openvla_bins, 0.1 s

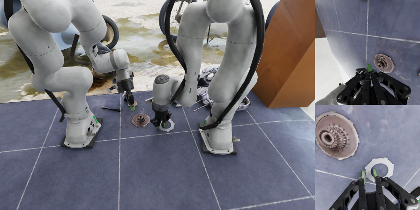R 21 128 990, 0 72 69, 82 -39 41, 31. L -145 23 960, 23 97 0, -26 6 96, 0. Camera 788, 0 -72 -69

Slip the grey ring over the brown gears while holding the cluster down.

128 128 128 128 128 128 89 128 128 128 128 128 128 1
